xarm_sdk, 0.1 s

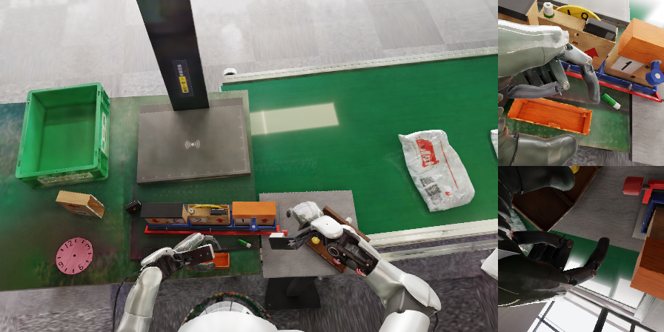R 404 -193 134, -7 2 -100, 88 48 -5, 61, tips 22 104 123, 22 176 123, 2 108 56, -15 114 66, -36 110 60. L 315 77 147, -32 -73 -60, -93 35 7, 36, tips 21 -111 124, 23 -157 127, 2 -109 60, -15 -115 69, -37 -114 64. Camera 73 -34 1300, 43 -1 -90, -3 -100 -1
right.set_servo_cartesian([404.3, -192.6, 133.6, -177.3, -2.8, 118.5])
right.set_gripper_position(574)
right.move_thumb(22.5, 104.2, 123.2)
right.move_index(22.3, 175.9, 123.4)
right.move_middle(1.8, 107.6, 56.2)
right.move_ring(-14.9, 114.3, 65.7)
right.move_little(-36.0, 109.9, 60.4)
left.set_servo_cartesian([315.0, 77.1, 146.5, 173.6, -52.6, -105.3])
left.set_gripper_position(332)
left.move_thumb(20.9, -110.8, 124.3)
left.move_index(22.6, -157.0, 126.9)
left.move_middle(1.7, -109.1, 60.2)
left.move_ring(-14.8, -114.9, 68.7)
left.move_little(-36.9, -114.3, 64.4)

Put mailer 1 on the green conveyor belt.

right.set_servo_cartesian([402.7, -186.1, 146.2, -176.6, -4.5, 109.3])
right.set_gripper_position(620)
right.move_thumb(22.5, 104.6, 123.0)
right.move_index(22.3, 175.8, 123.4)
left.set_servo_cartesian([315.0, 77.0, 146.4, 173.6, -52.5, -105.3])
left.set_gripper_position(343)
left.move_thumb(20.9, -111.1, 124.1)
left.move_index(22.6, -156.6, 126.8)
